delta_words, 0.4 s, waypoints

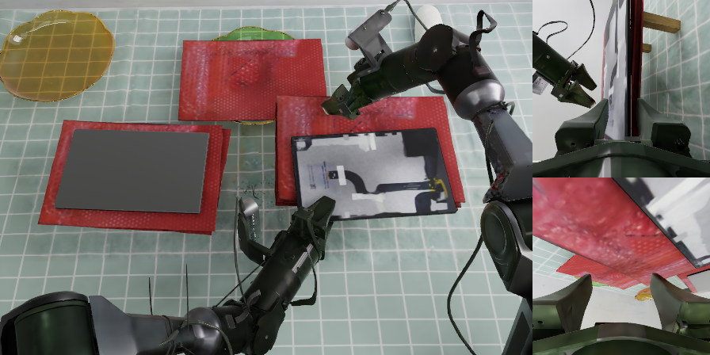R 113 660 487, -51 80 31, -63 -11 -77, 70. L 76 681 281, 52 23 82, 3 96 -29, 31. Camera 813, -2 89 45, 100 2 0

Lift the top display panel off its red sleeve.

R open 1 L right 1 up 22 near 1 tipaway 3 tipleft 1 close 8
